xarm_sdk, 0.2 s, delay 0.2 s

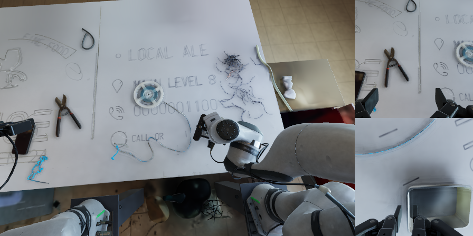R 326 -201 50, 14 -6 -99, 89 -42 15, 22. L 354 479 405, 52 1 -86, 1 -100 0, 89. Camera 169 -7 930, 29 -2 -96, -8 -100 0
right.set_servo_cartesian([326.2, -200.6, 49.9, 171.2, -0.2, 64.6])
right.set_gripper_position(206)
left.set_servo_cartesian([354.1, 479.3, 405.2, 180.0, -31.0, 0.8])
left.set_gripper_position(849)

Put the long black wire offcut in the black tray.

right.set_servo_cartesian([301.2, -239.3, 70.3, 173.9, 4.3, 52.0])
right.set_gripper_position(205)
